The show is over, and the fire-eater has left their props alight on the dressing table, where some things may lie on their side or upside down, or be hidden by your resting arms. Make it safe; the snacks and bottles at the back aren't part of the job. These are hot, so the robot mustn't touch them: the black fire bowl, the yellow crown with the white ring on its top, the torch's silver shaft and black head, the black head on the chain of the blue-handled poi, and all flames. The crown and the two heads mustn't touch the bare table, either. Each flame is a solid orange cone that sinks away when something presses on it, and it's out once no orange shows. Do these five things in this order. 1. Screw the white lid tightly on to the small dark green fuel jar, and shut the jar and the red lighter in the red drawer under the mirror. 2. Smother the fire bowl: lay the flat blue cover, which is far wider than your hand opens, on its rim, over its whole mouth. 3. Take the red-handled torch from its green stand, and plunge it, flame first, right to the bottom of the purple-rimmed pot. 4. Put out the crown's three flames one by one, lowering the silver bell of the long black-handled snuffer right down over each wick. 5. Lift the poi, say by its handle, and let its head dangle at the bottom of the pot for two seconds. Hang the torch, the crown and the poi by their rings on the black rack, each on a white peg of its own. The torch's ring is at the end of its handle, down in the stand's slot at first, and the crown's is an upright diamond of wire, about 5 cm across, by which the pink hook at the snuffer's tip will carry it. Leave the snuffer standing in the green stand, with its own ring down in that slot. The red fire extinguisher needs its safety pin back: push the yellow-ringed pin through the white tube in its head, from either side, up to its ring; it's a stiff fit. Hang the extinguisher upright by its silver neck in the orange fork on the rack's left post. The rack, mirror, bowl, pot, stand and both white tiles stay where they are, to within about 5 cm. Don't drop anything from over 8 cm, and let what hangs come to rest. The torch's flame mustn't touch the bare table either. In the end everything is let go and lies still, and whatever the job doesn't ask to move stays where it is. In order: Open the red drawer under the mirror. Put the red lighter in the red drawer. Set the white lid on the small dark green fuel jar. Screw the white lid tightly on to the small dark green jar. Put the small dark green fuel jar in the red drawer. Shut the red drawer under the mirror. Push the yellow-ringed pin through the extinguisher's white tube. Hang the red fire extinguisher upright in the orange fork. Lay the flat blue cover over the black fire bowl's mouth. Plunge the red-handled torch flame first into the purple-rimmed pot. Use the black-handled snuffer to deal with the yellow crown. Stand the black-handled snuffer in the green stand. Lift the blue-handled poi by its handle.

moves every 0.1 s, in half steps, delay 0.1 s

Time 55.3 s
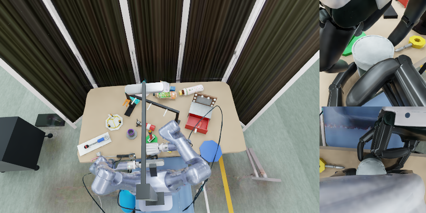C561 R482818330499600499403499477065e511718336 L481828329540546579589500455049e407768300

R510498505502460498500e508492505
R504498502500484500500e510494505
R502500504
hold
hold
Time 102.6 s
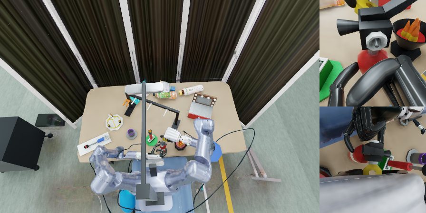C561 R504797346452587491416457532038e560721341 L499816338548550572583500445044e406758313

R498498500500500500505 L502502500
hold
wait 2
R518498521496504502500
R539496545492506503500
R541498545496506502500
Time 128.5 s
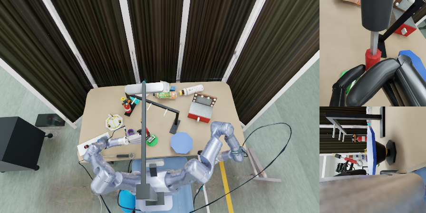C561 R563811326418516555513599492025e579712332 L472790358564558551577449461019e400752314

L483488507472498478490
L485490507470498478490
L485490509469498480490
L483490509469498480490
L483488507471498480490
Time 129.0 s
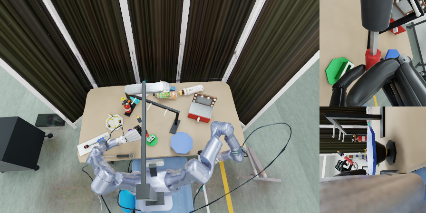C561 R563811326418516555513599492025e579712332 L468787359575557534565426481019e402757311

L483490507471498480490
L483490507470498478490
L485490507471496480490
L485492507475498484490
L488496505481498488490
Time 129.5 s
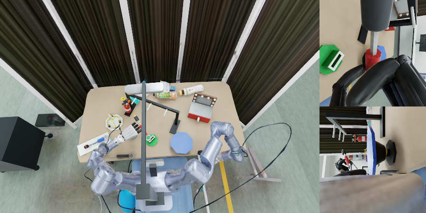C561 R563811326418516555513599492025e579712332 L465784360585549520549413504019e402759308

L487494507481498488490
L488494505477500484490
L485494507481498486490
L492498503490498493490
L496500502
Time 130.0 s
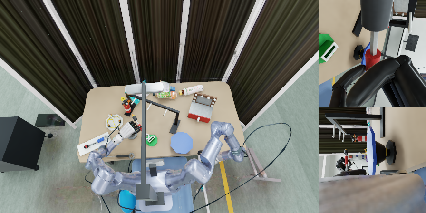C561 R563811326418516555513599492025e579712332 L462783362590542512539410519019e400759306

hold
hold
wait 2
L492496503487500491490
L484494505473498482490
L479494508469498480490
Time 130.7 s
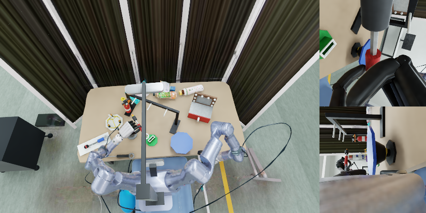C561 R563811326418516555513599492025e579712332 L461782362592538509534410526019e399759305

L479494506468498477490
L479496508469498480490
L477496506469498480490
L477496508469498480490
L477496506470498478490
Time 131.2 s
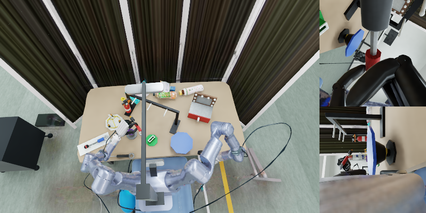C561 R563811326418516555513599492025e579712332 L456781364598520502516416552019e394757302

L477496506470498478490
L479496506470500478490
L479498506469500480490
L479498506469498480490
L478498504468498477490
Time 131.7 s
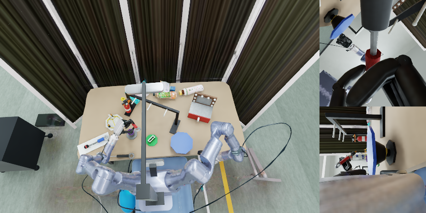C561 R563811326418516555513599492025e579712332 L450779366600499500499432574019e389754299

L478498504468500477490
L477498506469500480490
L479496506469498480490
L480496504467498479490
L480498504467500479490
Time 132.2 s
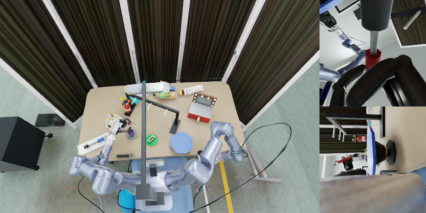C561 R563811326418516555513599492025e579712332 L445778367597478505486458590019e383748297

L478498504469500480490
L480498504469500480490
L480500504470500478490
L480502504471500480490
L488504503481500490490
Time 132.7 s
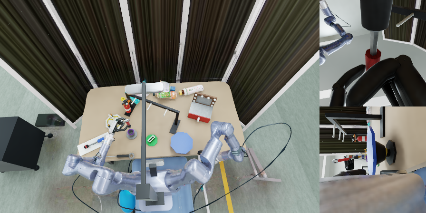C561 R563811326418516555513599492025e579712332 L439777369591460513480488597019e378740296

L494508500490500497490
L498512500494500496490
L498516500494500496490
L500518500494500496490
L498516500494500498490
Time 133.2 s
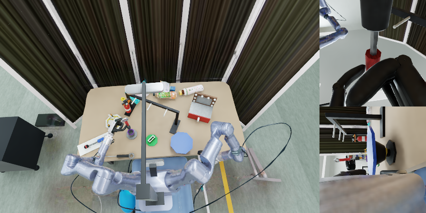C561 R563811326418516555513599492025e579712332 L437780369588457517479497598019e378738296

L500510498
L500504498
hold
hold
L506518496494500502490
L512536495490500505490
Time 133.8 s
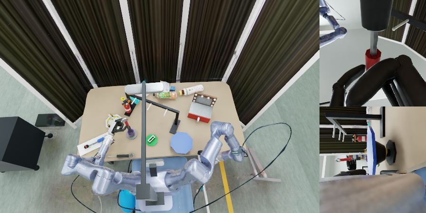C561 R563811326418516555513599492025e579712332 L437782369588457519479500598019e379740296

L512548495492500503490
L506552496
L504556498
L504552498
L504532498
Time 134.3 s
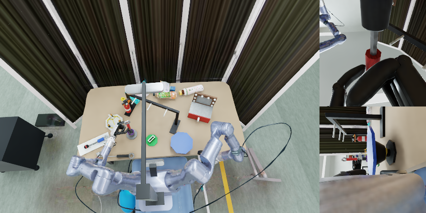C561 R563811326418516555513599492025e579712332 L438794369589459521479504598019e382747296

L502528498
L502528498
L504530498
L504522498
L502520498
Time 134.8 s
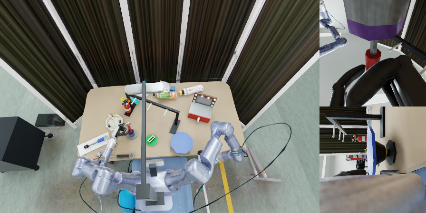C561 R563811326418516555513599492025e579712332 L438801369589459521479504598019e386753296

L502516498
L502516498
L504516498
L504516498
L502512496
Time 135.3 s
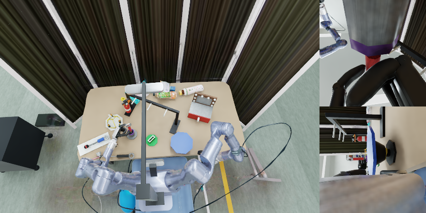C561 R563811326418516555513599492025e579712332 L438805369589459521479504598019e389757295

L502506498
L502504498
L502504498
L502504498
L502504498
L502504498
L502504498
L502504498
L502504498
L502466498
L502428498
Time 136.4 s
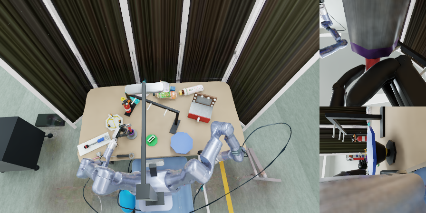C561 R563811326418516555513599492025e579712332 L439806368589460521479504598019e389756295

L502396504500502498490
L512392507500504500490
L537434509500512502490
L560474509500520502490
L570496507500522504490
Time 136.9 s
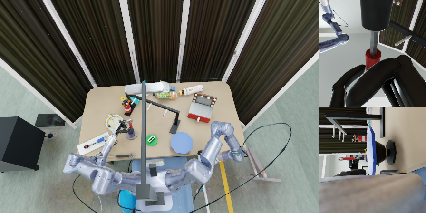C561 R563811326418516555513599492025e579712332 L447788369592463513488505599019e380740300

L570496507502522504490
L572498508502522504490
L572498508502522504490
L571498510502522502490
L573498510502524502490
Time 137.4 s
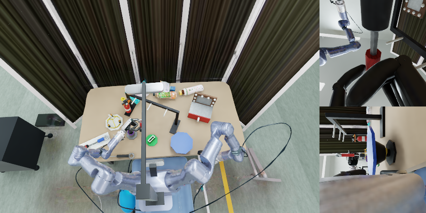C561 R563811326418516555513599492025e579712332 L465789370594467494508505600019e386739310

L574498508502524504490
L572498508502522504490
L572498508500522504490
L572498508500522504490
L564498509502518504490
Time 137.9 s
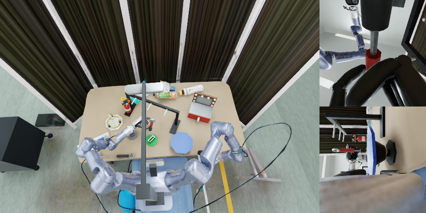C561 R563811326418516555513599492025e579712332 L481790372593470477526507596019e395738319

L551500510502516502490
L541498509502512500490
L534498505502510502490
L526498504500508500490
L519498510
